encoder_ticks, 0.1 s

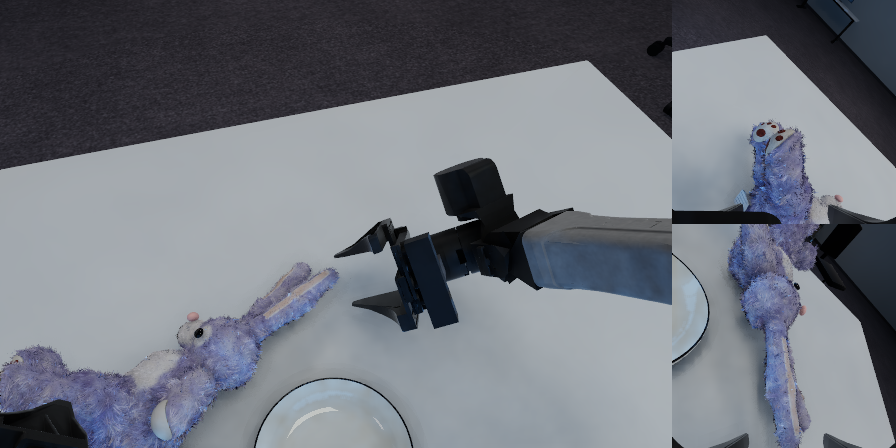R joints 14 95 50 -2 -58 -89, 354 -39 84, 14 91 -39, 73 17 66, 64. L joints 29 20 32 -37 13 -32, 201 291 172, 89 23 -40, 44 -70 57, 74. Camera 4 76 645, 61 -16 -78, -26 -97 0
2202,3129,2618,2021,1385,1040,64,2378,2270,2414,1632,2201,1679,74

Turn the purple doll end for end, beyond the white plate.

2231,3135,2619,2050,1402,1044,64,2371,2312,2394,1704,2211,1648,74
